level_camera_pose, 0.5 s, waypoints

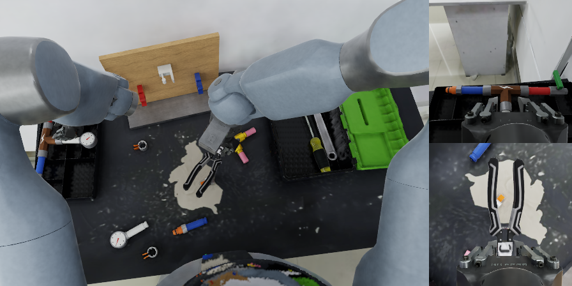R 8 861 285, -9 99 -4, -86 -6 51, 27. L -438 831 335, -71 70 0, 0 0 100, 36. Camera 940, 0 94 34, 100 0 0
R502715321491599496414494551027 L391708334429570500500500600036

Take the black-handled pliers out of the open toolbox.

R484721312492600496427497569000
